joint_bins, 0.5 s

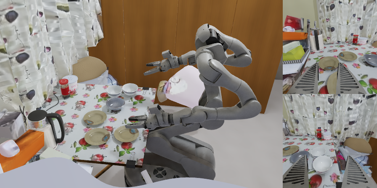R joints -144 4 8 -167 4 -25 6, 357 -262 208, 93 -1 -35, -1 -100 0, 119. L joints 133 0 -21 -151 -10 16 -17, 388 289 165, 95 -10 -31, -12 -99 -5, 61. Camera 147 1563 1251, 11 -82 -56, -99 -13 0

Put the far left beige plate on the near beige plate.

128 128 128 128 128 128 128 253 106 168 110 175 154 85 105 69
